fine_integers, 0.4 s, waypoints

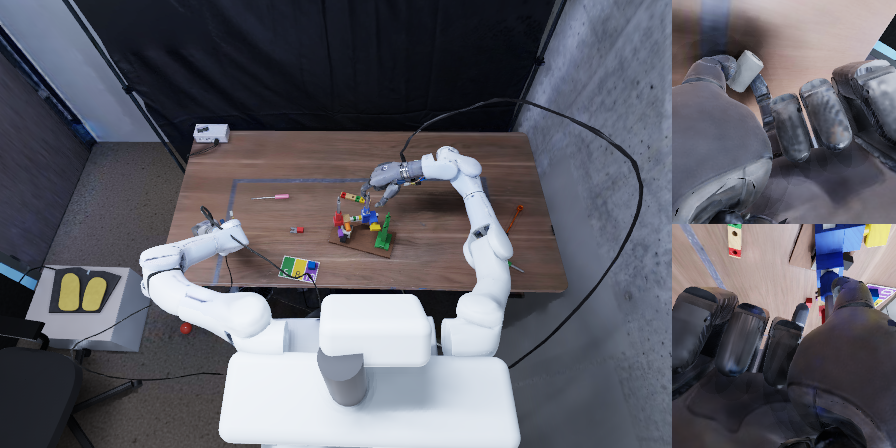R 549 -61 187, -21 23 -95, -63 -77 -5, 33, tips -53 -144 239, -49 -184 239, -25 -147 137, -3 -149 133, 15 -155 126. L 490 526 11, -20 17 -97, 48 88 6, 17, tips -68 153 225, -69 180 226, -35 153 129, -16 156 127, 5 164 120. Camera -160 41 1321, 48 2 -88, -1 -100 -2
54912,-6091,18708,-27979,9871,4125,3251,-5324,-14364,23920,-4889,-18417,23910,-2460,-14659,13663,-317,-14859,13336,1501,-15462,12594,49008,52588,1117,-7039,-28145,-1773,1726,-6819,15342,22487,-6929,18006,22613,-3453,15287,12858,-1574,15577,12667,518,16395,11965

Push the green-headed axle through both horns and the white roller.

57090,-11657,19870,-27832,11393,3677,3735,-5378,-14257,23944,-4940,-18548,23940,-2460,-14660,13662,-317,-14859,13336,1501,-15463,12594,49006,52585,1115,-7033,-28142,-1770,0,-6817,15341,22488,-6927,18001,22612,-3453,15288,12858,-1567,15563,12687,518,16395,11965
